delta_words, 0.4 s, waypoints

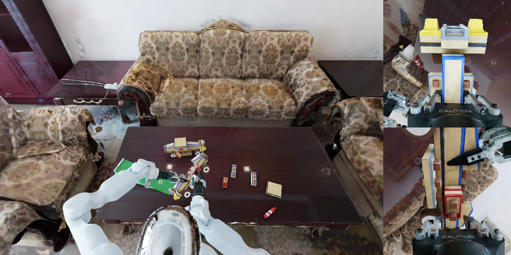R 15 1006 632, 3 16 99, -71 -69 13, 39. L -62 1086 621, 88 47 5, -32 50 81, 31. Camera 1262, -2 71 70, 100 3 0

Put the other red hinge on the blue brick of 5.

R up 2 near 24 tipright 1 open 4 L right 5 up 4 near 3 cw 1 tipright 1 close 31
